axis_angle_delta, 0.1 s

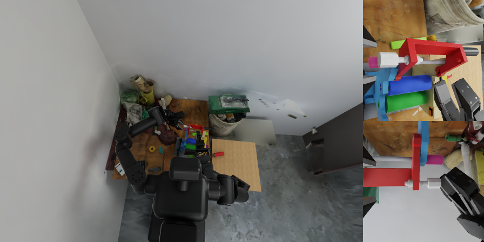R 421 -90 268, 96 21 -19, 20 -3 98, 41. L 482 45 256, -7 -60 -80, -99 10 2, 38. Camera -85 14 1424, 47 2 -88, 9 -100 2

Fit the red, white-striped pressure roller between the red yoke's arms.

right position: -0.5 -3.0 0.1; rotation: -0.47 0.84 0.26 5.5; gripper: 4.0
left position: 0.1 0.2 0.6; rotation: -0.48 0.87 0.09 5.3; gripper: 3.9
